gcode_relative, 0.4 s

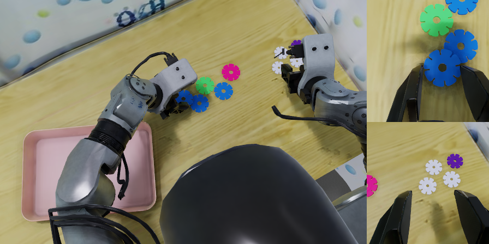R 271 -276 85, 70 -22 -68, -31 -95 -1, 41. L 321 -46 21, 4 -57 -82, -99 -12 4, 40. Camera 87 48 713, 25 -11 -96, -39 -92 0

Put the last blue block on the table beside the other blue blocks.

T1 G91 G1 X0.0 Y0.0 Z0.0 A0.0 B0.0 C0.0 S41.3
T2 G91 G1 X-0.5 Y-0.7 Z-7.9 A-0.1 B0.2 C0.3 S38.7
